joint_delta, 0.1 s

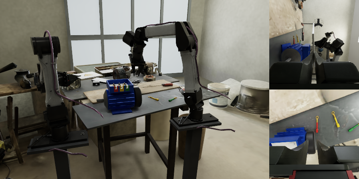R joints 35 102 96 -60 17 37, 342 -110 186, 47 -2 -88, -10 -99 -2, 24. L joints 13 98 30 66 64 -90, 352 221 188, 64 -77 -1, 2 1 100, 4. Camera -779 217 484, 91 -26 -32, -27 -96 0

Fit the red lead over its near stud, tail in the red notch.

R436570568475430443499 L500500500500500500496
